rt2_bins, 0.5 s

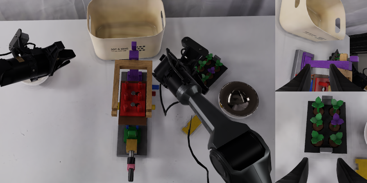R 480 -176 113, 41 -38 -83, -70 -71 -2, 37. L 479 168 232, 55 -64 -54, 7 -60 79, 24. Camera -3 -4 968, 45 -1 -89, -3 -100 0

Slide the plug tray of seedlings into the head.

0 128 127 126 127 128 128 158 128 128 128 128 128 128 195
